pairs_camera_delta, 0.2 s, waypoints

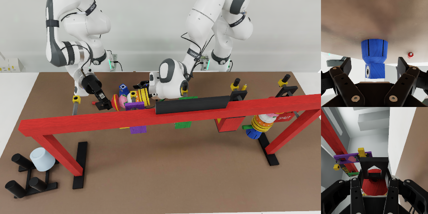R -217 -13 808, 62 62 -48, 10 55 83, 46. L -164 -79 1076, -78 1 63, -42 73 -54, 81. Camera 876, 2 -58 -81

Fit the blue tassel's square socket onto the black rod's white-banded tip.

R: position x=+0 y=+0 z=+0 rotation rx=+0.1 ry=+0.1 rz=+0.0 grip=-40 | L: position x=-4 y=+0 z=+3 rotation rx=+0.0 ry=+0.0 rz=-0.1 grip=-1
